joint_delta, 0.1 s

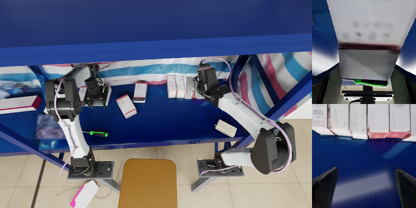R joints 21 72 54 -24 15 13, 336 -222 166, 76 1 -65, 1 -100 1, 87. L joints 1 116 88 -64 -1 1, 336 319 54, -3 1 -100, -1 -100 -1, 67. Camera -194 -6 848, 56 0 -83, -1 -100 -1

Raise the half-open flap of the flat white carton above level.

R500500500500500500501 L499493493480496495520
